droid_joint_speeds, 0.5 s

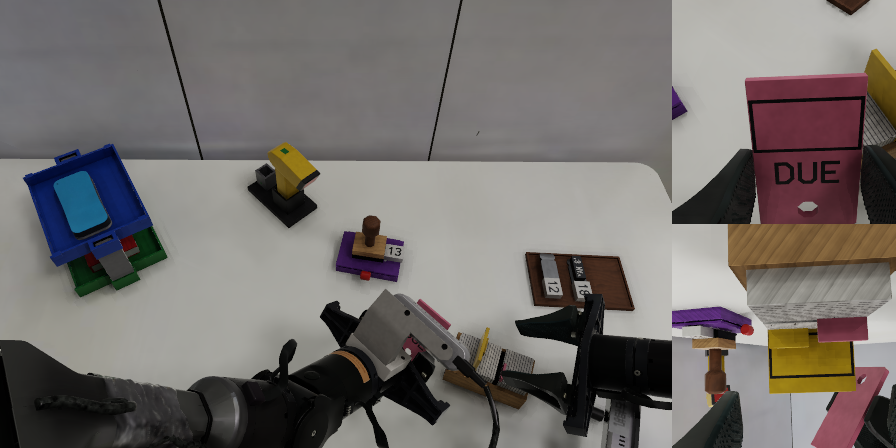R joints -22 100 -23 83 61 18, 247 -202 88, 35 79 -51, -91 41 1, 61. L joints -61 107 -46 -32 -24 22, 260 -75 105, 55 -60 -58, -74 -67 1, 45. Camera -2 20 688, 59 -1 -80, -2 -100 0

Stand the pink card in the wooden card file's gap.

[0.42, -0.18, -0.44, -0.32, -0.07, 0.94, 0.38, -0.09, 0.09, 0.09, -0.23, -0.41, 0.56, 0.60]
